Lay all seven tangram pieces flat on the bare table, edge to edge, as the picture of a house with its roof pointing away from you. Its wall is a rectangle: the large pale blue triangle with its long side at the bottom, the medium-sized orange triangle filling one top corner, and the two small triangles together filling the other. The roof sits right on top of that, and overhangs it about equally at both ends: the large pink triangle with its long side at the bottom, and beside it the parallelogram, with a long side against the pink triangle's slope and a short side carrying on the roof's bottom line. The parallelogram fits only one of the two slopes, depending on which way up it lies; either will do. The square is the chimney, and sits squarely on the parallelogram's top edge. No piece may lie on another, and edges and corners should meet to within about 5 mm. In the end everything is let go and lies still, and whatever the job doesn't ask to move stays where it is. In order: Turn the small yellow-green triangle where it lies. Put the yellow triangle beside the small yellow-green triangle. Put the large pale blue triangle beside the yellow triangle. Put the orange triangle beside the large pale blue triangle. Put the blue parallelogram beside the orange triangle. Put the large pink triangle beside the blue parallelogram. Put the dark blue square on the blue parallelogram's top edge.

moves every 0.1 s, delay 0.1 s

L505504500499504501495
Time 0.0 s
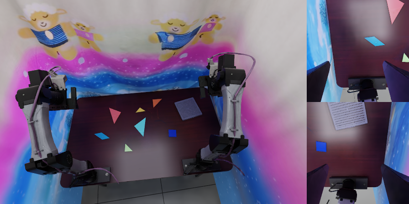C559 R573678363498590544600497509087 L394674347497586550600501504087

L509508500498508502495
L520516500497515503492
L527520500497520505492
L532522496497524505492
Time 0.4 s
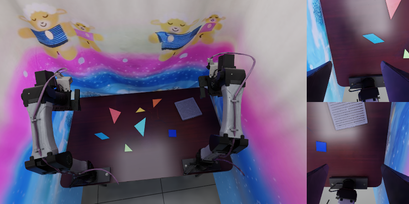C559 R573678363498590544600497509087 L398679347501589546600501495078

L533521494498525505492
L522511495500518504492
L522511494500518505492
L524515494500520505492
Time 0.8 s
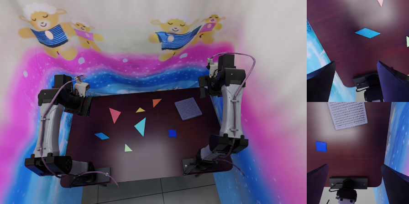C559 R573678363498590544600497509087 L407687346508592539596503473066

L520511494500516504492
L520512494500517504492
L524515493500520504493
L529520489499524505500
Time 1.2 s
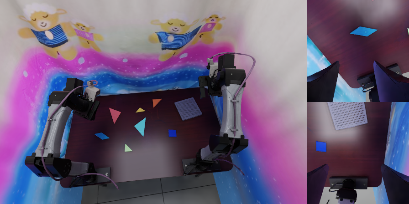C559 R573678363498590544600497509087 L414694345511594533589505456055

L529521488499526505500
L528521487499526505500
L527520486499526505500
L526521485499526505500
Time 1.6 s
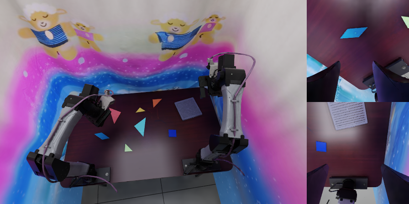C559 R573678363498590544600497509087 L425703341515596524574505433053

L525520485500526505500
L524520484500526505500
L523520483500526504500
L522520483500526504500
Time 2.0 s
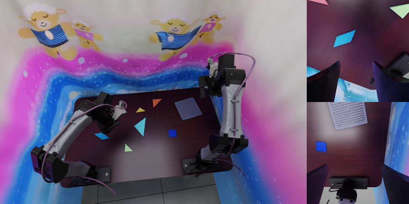C559 R573678363498590544600497509087 L433712335514598515552505415053

L522520482500527504500
L521520482500527505500
L520521481499527505500
L519522481499526505500
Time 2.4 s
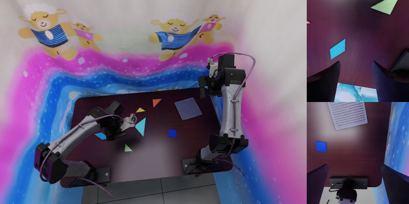C559 R573678363498590544600497509087 L441720329512599508526505404053

L518524481498526505500
L517524480498526506500
L516524479498527506500
L515523479499527506500
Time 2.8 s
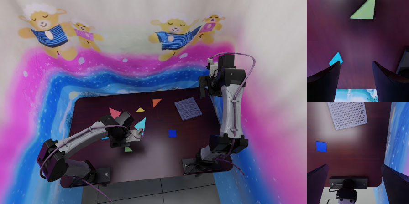C559 R573678363498590544600497509087 L447728322508600502498502400053

L513523480499527506500
L511521486499526504500
L510520491500526503500
L509521498500527502500
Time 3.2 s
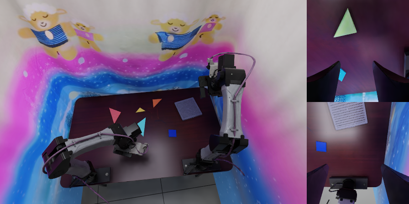C559 R573678363498590544600497509087 L452735316502600499471499404053

L509521501501526501500
L506516502500521501500
L506512501500520500500
L507511502501519500500
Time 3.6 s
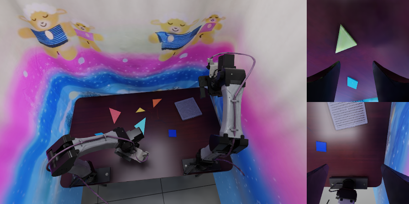C559 R573678363498590544600497509087 L454742316500600498451499413053

L507511501500518500500
L505509501500515500500
L505508501500514500500
L506508501500513500500
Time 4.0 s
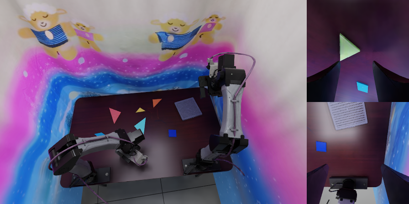C559 R573678363498590544600497509087 L456745317500600499439499421053

L506508500500512500500
L504506499500509500500
L503505499500506500500
L503504499500504499500
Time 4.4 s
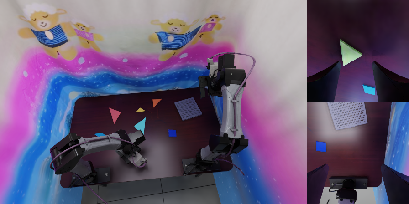C559 R573678363498590544600497509087 L457747317500600498432499427053

L503503499500503499500
L502501499
L503501499
L503501499
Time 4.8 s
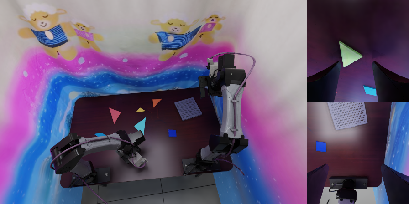C559 R573678363498590544600497509087 L457747317500600498431499428053

L503501499
L503501499
L503500499
L502500499
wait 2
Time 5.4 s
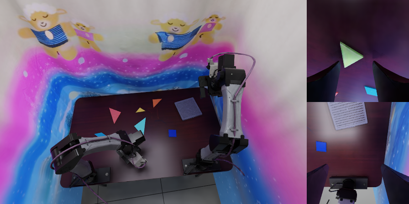C559 R573678363498590544600497509087 L458748317500600499430499428053

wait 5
L501503500
L502506501501500501500
L501507501
L499507502
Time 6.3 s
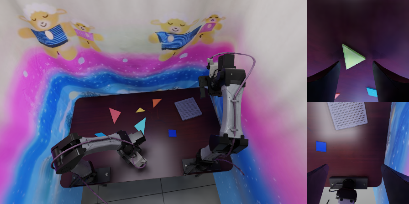C559 R573678363498590544600497509087 L459748318501600499429500429052

L499506503
L498505504
L498504503
L497502503
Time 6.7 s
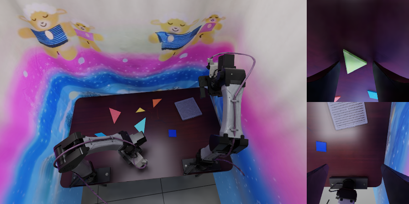C559 R573678363498590544600497509087 L459750318500600499429499430052

L497502503
L497501503
L497501503
L497501503
L497501503
L497501503
L497501503
L498501502
L498501502
L498501501
L498501501
L498501501
L498501501
L498501501
L498501501
L498501501
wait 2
L499501500500500501495
L499501500500499501495
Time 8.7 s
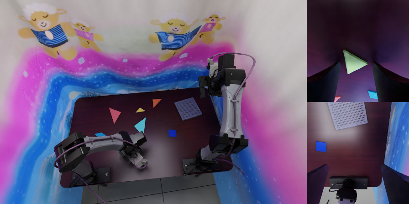C559 R573678363498590544600497509087 L459751318500600499429500430052

L499501500500500501492
L499501500500500501492
L499501500500500501492
L500501499500500500492
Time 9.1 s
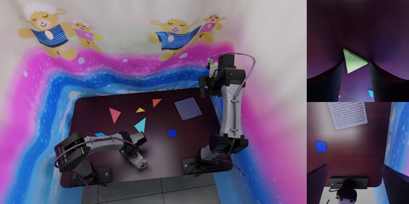C559 R573678363498590544600497509087 L459751319499600500429500430041

L500501499500499500492
L500500498499500500492
L501501498499500500492
L501501498499500500492
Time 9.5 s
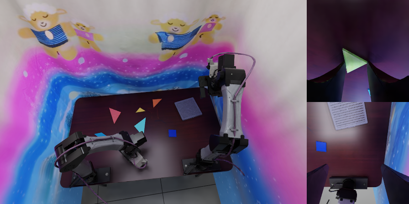C559 R573678363498590544600497509087 L459751319498600501429499429034

L501500498499500500495
L501501498499500500506
L508489502502500495500
L515478506505500490500
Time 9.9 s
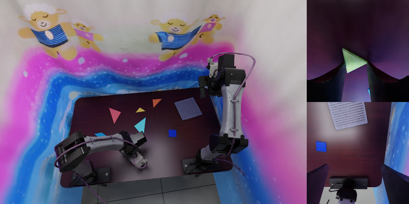C559 R573678363498590544600497509087 L459751319498600501429499429034

L508465502501500495500
L500453497497500501500
L503461499497486499500
L513474504501472494500
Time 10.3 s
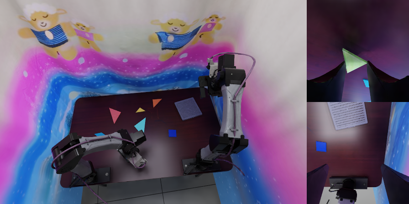C559 R573678363498590544600497509087 L456744318493600498430494429034

L512484503503450493500
L509488500502435495500
L508491498501425496500
L508491497501420496500
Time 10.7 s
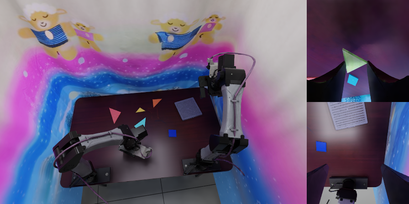C559 R573678363498590544600497509087 L456741319496600499468498405034

L509490496501418496500
L510490496501417496500
L511491497502417496500
L512491497502416496500
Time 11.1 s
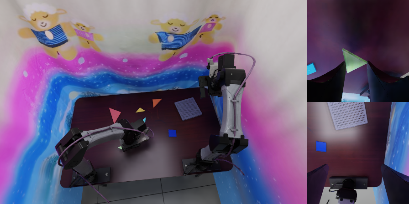C559 R573678363498590544600497509087 L454741317496600500545502411034

L513491498502426496500
L513490498501435496500
L504490505501454495500
L495490512501469495500
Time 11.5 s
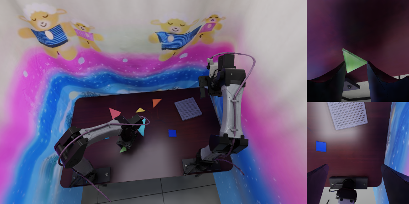C559 R573678363498590544600497509087 L455741316496600500592504462034

L488493515502478495500
L487496516502482495500
L497504510502483495500
L507507504502485495500
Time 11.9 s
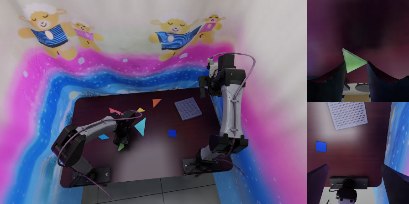C559 R573678363498590544600497509087 L449742320496600499599504487034

L511506499501489496500
L511506497500489497500
L512506497500489497500
L511506497499489497500
